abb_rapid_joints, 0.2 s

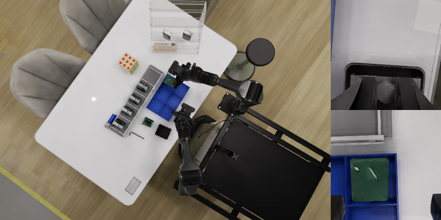R joints 11 98 -80 -5 46 17, 413 -213 151, 42 4 -91, 2 -100 -3, 69. L joints -52 117 -82 -12 49 39, 244 -57 46, 2 -29 -96, -100 -8 1, 13. Camera 326 31 1187, 3 -4 -100, -83 -56 0
T_ROB_R: MoveAbsJ [10.9,98.4,-79.6,-4.7,46.1,16.9], vmax, fine, tool0;
T_ROB_R: g_MoveTo 69.1;
T_ROB_L: MoveAbsJ [-52.4,117.4,-82.3,-11.8,49.4,38.5], vmax, fine, tool0;
T_ROB_L: g_MoveTo 13.3;

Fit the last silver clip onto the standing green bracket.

T_ROB_R: g_MoveTo 69.7;
T_ROB_L: MoveAbsJ [-51.8,112.2,-88.5,-9.1,59.7,35.7], vmax, fine, tool0;
T_ROB_L: g_MoveTo 0.0;
